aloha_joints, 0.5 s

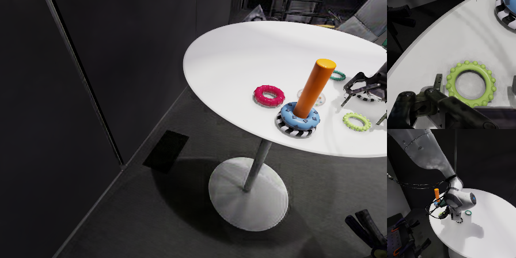R joints -22 37 -2 -115 40 115 24, 470 -66 24, -16 69 -71, 97 23 0, 88. Camera 284 527 414, 62 -29 -73, -42 -91 1
[-0.383, 0.641, -0.027, -2.009, 0.693, 2.015, 0.414, 1.00]

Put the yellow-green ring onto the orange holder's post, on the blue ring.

[-0.377, 0.645, -0.026, -2.027, 0.699, 2.036, 0.408, 1.00]
